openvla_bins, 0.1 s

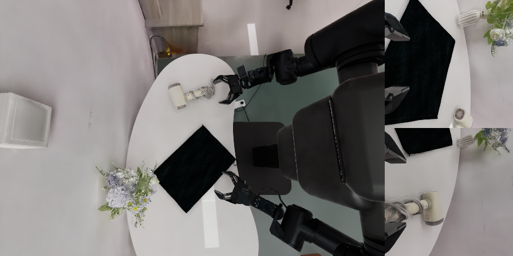R 107 -162 831, -89 28 37, -23 -96 18, 94. L 119 233 766, -76 -27 59, 43 -89 15, 77. Camera 894, 0 -18 -98

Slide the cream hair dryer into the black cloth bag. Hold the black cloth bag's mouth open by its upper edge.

130 126 130 127 123 125 212 131 121 133 128 128 133 157
